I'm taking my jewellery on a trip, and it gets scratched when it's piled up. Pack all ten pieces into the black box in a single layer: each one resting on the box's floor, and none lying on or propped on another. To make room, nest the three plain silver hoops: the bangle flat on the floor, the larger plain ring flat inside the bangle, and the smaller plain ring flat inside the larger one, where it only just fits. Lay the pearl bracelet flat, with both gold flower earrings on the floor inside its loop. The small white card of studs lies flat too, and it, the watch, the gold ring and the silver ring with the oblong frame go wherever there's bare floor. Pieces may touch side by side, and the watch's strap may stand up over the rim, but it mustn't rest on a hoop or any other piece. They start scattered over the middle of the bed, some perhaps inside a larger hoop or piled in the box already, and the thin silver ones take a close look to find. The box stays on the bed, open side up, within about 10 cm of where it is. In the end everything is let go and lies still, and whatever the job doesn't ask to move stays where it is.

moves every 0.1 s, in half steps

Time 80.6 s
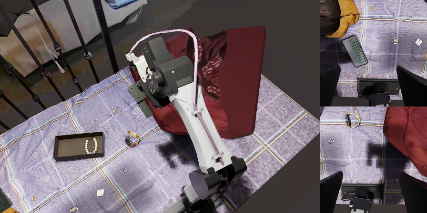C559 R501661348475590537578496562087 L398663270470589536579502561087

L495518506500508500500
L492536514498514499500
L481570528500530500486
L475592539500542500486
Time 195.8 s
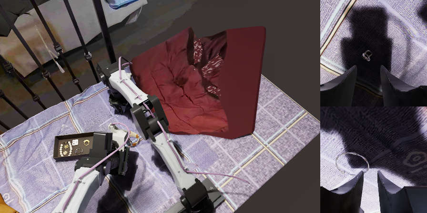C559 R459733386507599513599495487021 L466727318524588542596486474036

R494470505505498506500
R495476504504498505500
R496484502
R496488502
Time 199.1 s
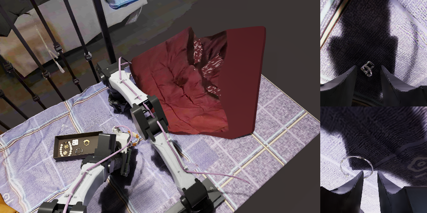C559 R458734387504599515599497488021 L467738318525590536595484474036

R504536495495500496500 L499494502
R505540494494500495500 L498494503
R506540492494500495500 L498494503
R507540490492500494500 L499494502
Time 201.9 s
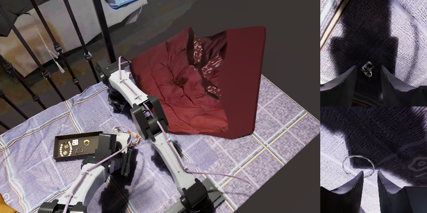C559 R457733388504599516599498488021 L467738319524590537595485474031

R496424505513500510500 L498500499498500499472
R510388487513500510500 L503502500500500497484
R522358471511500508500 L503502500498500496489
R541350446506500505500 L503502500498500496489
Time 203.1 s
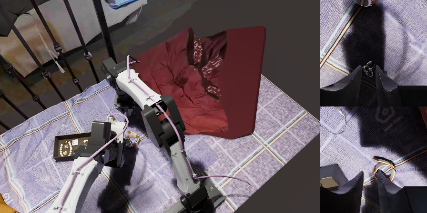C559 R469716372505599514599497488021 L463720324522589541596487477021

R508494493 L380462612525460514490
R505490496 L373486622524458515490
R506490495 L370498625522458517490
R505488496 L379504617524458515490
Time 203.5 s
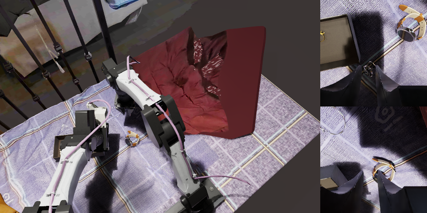C559 R469716372505599514599497488021 L446720340507584553600495495021

R506488495 L389508607526460515490
R506488495 L419516574519470512490
R506488495 L443524549510480507490
R506488495 L460516533508488503490
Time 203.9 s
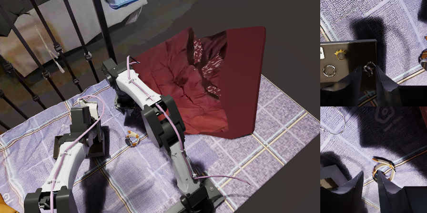C559 R469716372505599514599497488021 L438725349496581559600500507021

R506488495 L467508527508492503490
R506490495 L469502521506492502490
R504490498 L471504516503494502490
R503494500 L472504514503494502490
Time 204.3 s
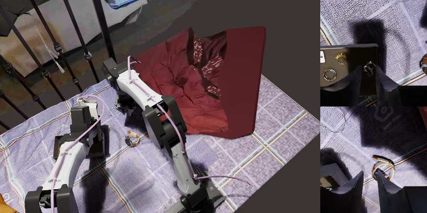C559 R469714371504599515599498488021 L437725351496579561600500507021

L472504514502494501490
L472506514502494501490
L473506512502494501490
L473504512502494501490
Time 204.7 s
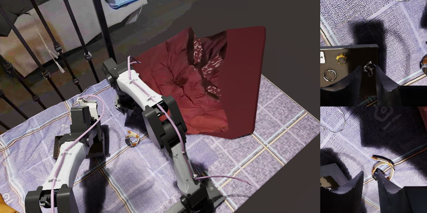C559 R470715371504599515599498488021 L437725351496579561600500507021

L473504512502494501490
L473504512502494501490
L473504512502494501490
L473504512502494501490
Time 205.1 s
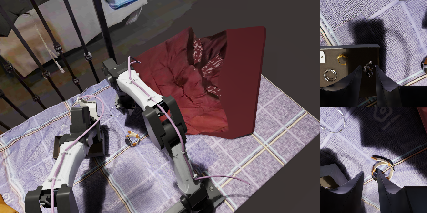C559 R470714371504599516599497488021 L436726351495580560600500508021

L478500513503494502490
L485490516504496501490
L494484515
L495482516
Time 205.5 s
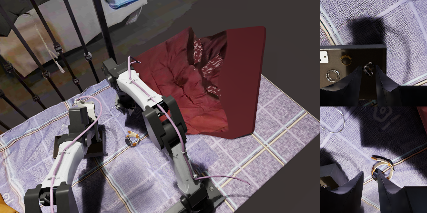C559 R470714371505599516599497488021 L434727351494580559599500510021

L495484514
L496484515
L498486513
L498484513
L498484513
L498486513
L498486513
L498486513
L498484513
L498484513
L497488510
L498490509
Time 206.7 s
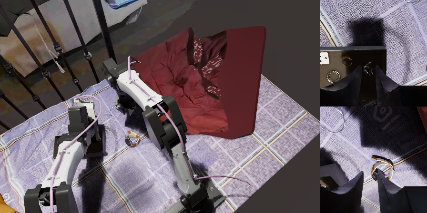C559 R470714371505599516599497488021 L434727351494580560599500510021

L497490508
L497490508
L498490509
L498490509
L497490508
L498490509
L498490509
L497490508
L497490508
R490506513 L491510506501498506490
R481514526 L483530502498496509490
R459528551 L482542504496496509490
R445552569 L486550499492496507490
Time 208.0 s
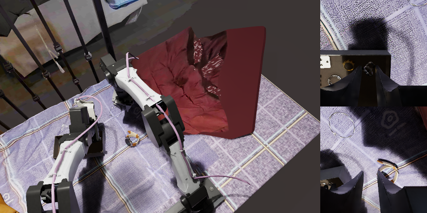C559 R466713377502598519599500488021 L433731353491579560599503512021

R449576564494500498500 L491548498494498505490
R455582556494502495500 L494542501495500504490
R470568540495502496500 L497534500
R477558530 L497532500
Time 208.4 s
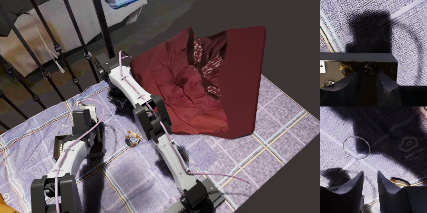C559 R459722385503598517599499488021 L432737353489581558599504513021

R489550514 L497526498496502502490
R494544508 L499526494
R495538506 L499530492493502502490
R500538500494502495500 L498534489492502501490
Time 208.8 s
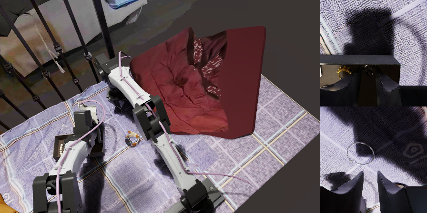C559 R458724387502598519599500488021 L432740353489581557599504513021

R502538497492502497500 L499518492494502501490
R501538498492502497500 L499504494498502503490
R501536498494502495500 L499504494
R501536498494502495500 L499504494
R501536498494502495500 L499504494
R501536498494502495500 L499504494
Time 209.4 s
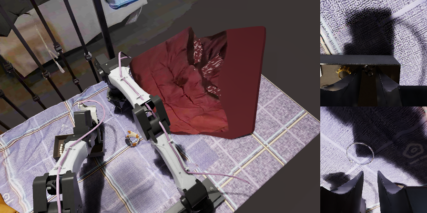C559 R458724387503598519599500488021 L432740353489581557599504513021

R501534498495502496500 L499504494
R501530498495502496500 L499504494
R501516498 L499504494
R500512500 L499504494
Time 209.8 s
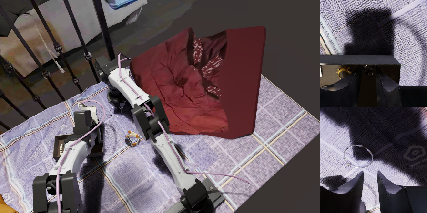C559 R458727387504598517599498488021 L432740353489581557599504513021

R500512500 L499504494
R500510500 L499504494
R500510500 L499504494
R500510500 L499504494
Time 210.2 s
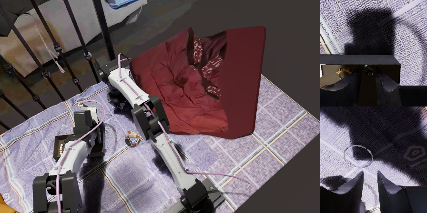C559 R458727387504598517599498488021 L432740353489581557599505512021

R500510500 L499504494
R500510500 L499504494
R500510500 L501504496
R500510500 L501504496
R500510500 L501504496
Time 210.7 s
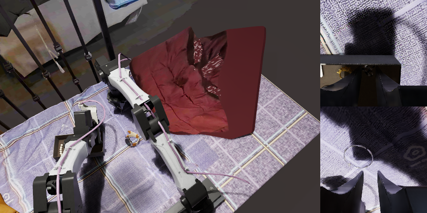C559 R458727387504598517599498488021 L431740353489581557599505512021

R503518502 L501504496498498499514
R506528505499502494500 L501502496498498499506
R505540504498500493500 L502502497
R503550502495500494500 L506500499
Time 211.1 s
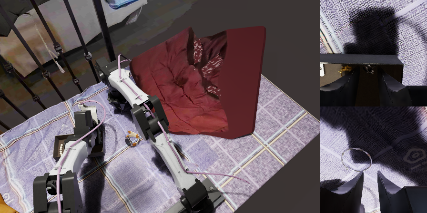C559 R459730386506599516599496488021 L431740353487581557599507513027

R500546503 L503452512508500496500
R497534508 L501404528517500498500
R496524505 L502366527517500498500
R501526498497500498500 L502328534521502498500
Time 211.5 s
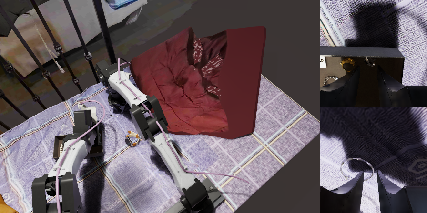C559 R458735388506599516599496488021 L431737350487585552599507513027

R508536489492500494500 L502306537525502496500
R510542487490500493500 L503302532525502496500
R506532492494500495500 L478336496518492493500
R506526495495500496500 L452366464509482492500
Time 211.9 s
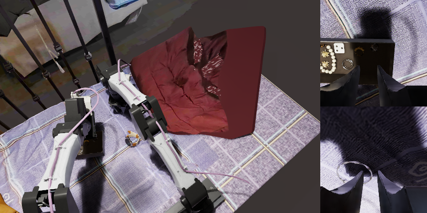C559 R458737387507599514599495488021 L429718347486585550599508514027

R504518495 L415400433506472489500
R504512495497500498500 L395416423508464489500
R502512497 L390432410510462487500
R504512495 L396454396504462485500
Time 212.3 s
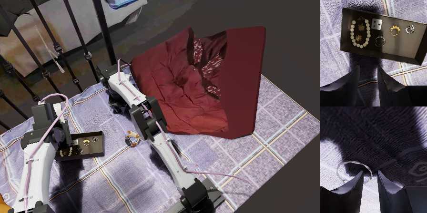C559 R458737387507599514599494488021 L410711331479588543594507532027

R505512496 L401466395499462484500
R504514495 L403470396499462484500
R504512495 L415478411499466484500
R504512495 L425486421499470484500
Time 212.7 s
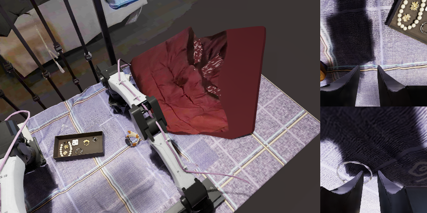C559 R458737387507599514599494488021 L392712311475593528585507552027

R502514497 L452484451505480486500
R504514495 L469480474510486490500
R504512495 L492478497512496491500
R504512495 L504478508510500493500
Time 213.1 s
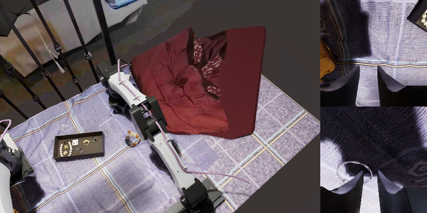C559 R458737387507599514599494488021 L386712304476594523580506559027

R504512495 L506478515512500494500
R502512497 L505476516514500495500
R502514497 L504476518514500495500
R502512497 L504476518514500495500
R502512497 L504476518514500495500
R502514497 L504476518514500495500
R502512497 L504476518514500495500
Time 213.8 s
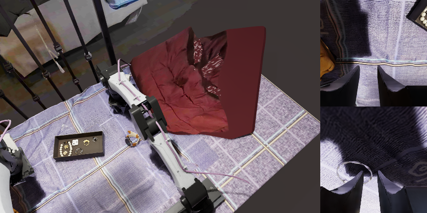C559 R458737387507599514599494488021 L387712304477594524581504559027

R502512497 L502476517512500497500
R504512498 L499476514510500500500
R502512497 L497478510509500502500
R502512497 L497480508508498503500
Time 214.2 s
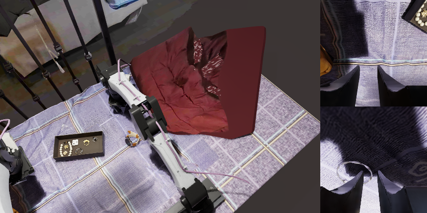C559 R458737387507599514599494488021 L388712305479594526581502558027

R502512497 L497480508506498502500
R502512497 L495480506506498502500
R502512497 L495480506508498503500
R502512497 L495480506508498503500
R502512497 L495480506506498502500
R502512497 L495480506506498502500
R502512497 L495480506506498502500
R502512497 L495480506505498504500
R502512497 L495480506505498504500
R502512497498500499479 L495480506506498505500
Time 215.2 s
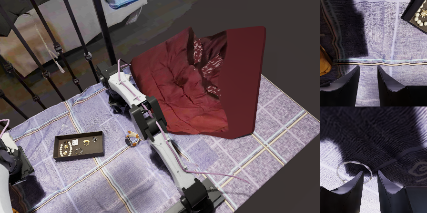C559 R458737387507599514599494488015 L388712305480594527581501558027

R502514497498500499479 L495482506505498504500
R502514497498500499492 L495482506505498504500
R504514495 L495482506505498504500
R504514495 L495482506505498504500
R504516495 L495482506505498504500
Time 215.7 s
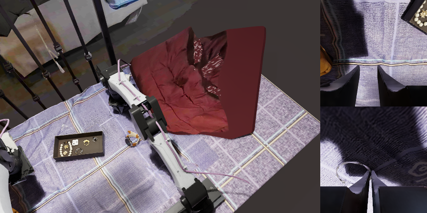C559 R458737387507599514599494488003 L387711305479594527581501558027

R504516495 L496482505505498504500
R504516495 L498486503
R504516495 L499488502
R504516495 L499488502
R504516495 L499488502
R504516495 L499488502
R504516495 L499488502
R504516495 L499488502
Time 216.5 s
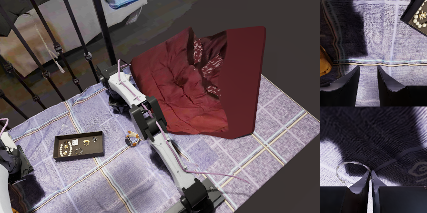C559 R458737387507599514599494488003 L387710306479594528581501559027

R504516495 L499490502
R504516495 L499492502
R504516495 L499494502
R504516495 L499494502
R504516495 L499494502
R504516495 L499494502
R504516495 L499494502
R504516495 L499494502
R504516495 L499496502
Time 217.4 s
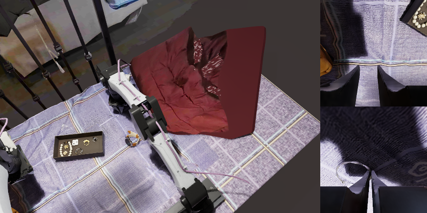C559 R458737387507599514599494488003 L387710306478593528581501559027

R504516495
R504516495
R504516495
R500478500503500502498
R496440505511500508498
R507402490511500508498
R516366475510500507498
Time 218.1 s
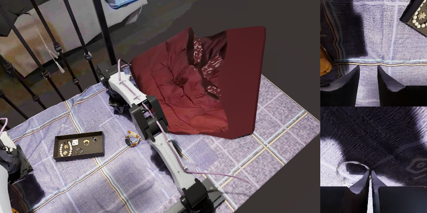C559 R460734385508599514599494488003 L387710306478593528581501559027

R507340448510498507498
R492338424508496509498
R456382399506488509498
R427426385504482511498
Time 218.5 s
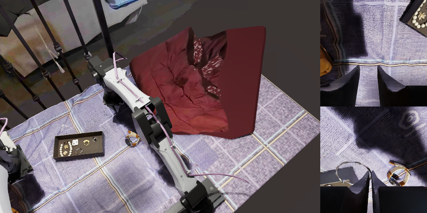C559 R456715373505599516600496493003 L387709306478593528581501559027

R406476382501480508498
R398500386500480507498
R398494393500482510498
R396488399502484514498
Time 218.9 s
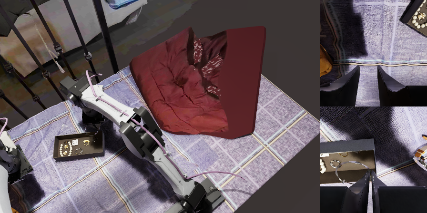C559 R439715353501599517600497508003 L387709306478593528581501559027

R405500413502486514498
R411514425502488514498
R441528455500494510498
R467536477500500507498
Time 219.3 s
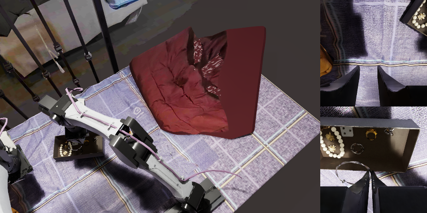C559 R425719341494598519598503517003 L387709306478593529581501559027

R490530493496502505498
R505528496
R507514498
R504508498
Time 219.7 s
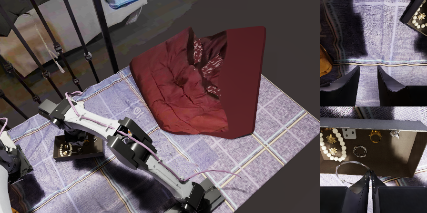C559 R424722341494598519598503517003 L387709306478593529581501559027

R506504499
R504504501
R506504499
R504504498
R504502498
hold
R504502501
R504502501
R503502500
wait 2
R504512508502506497498
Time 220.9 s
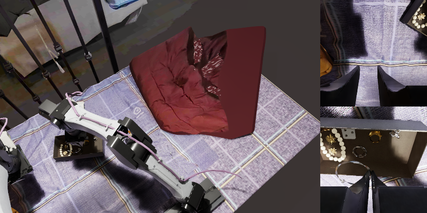C559 R425722341494598519599503517003 L387709306478593529581501559027

R505524516508508493498
R504534515506508492498
R502538514503508492498
R501534508501506496498
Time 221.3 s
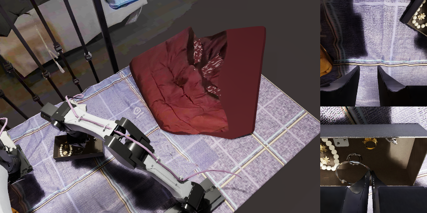C559 R426729341499598519599498514003 L387709306478593529581501559027

R497530508500506497498
R496528505498504499498
R498532499496502499498
R496526502
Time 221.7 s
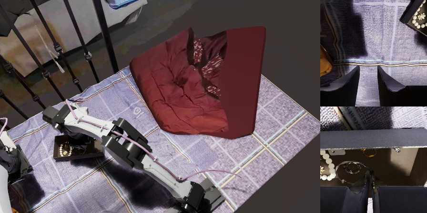C559 R425734341501598518599497513003 L387709306478593529581501559027

R498524503498502499498
R503526500
R506530499496502495498
R506526499
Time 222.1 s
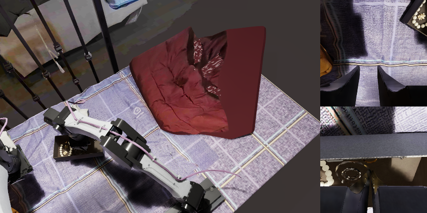C559 R425737341502599517599495512003 L387709306478593529581501559027

R507528498496502495498
R504514501497500498498
R500500503500500500498
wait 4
R500500503500500500514
R500498503500500500507
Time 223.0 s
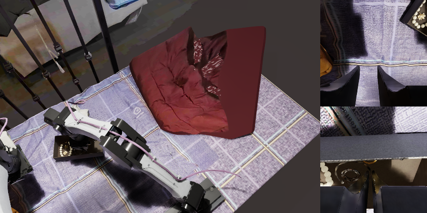C559 R425738341503599517599495512008 L387709306478593529581501559027

hold
hold
R486454512504500511500
R473412520512500521500
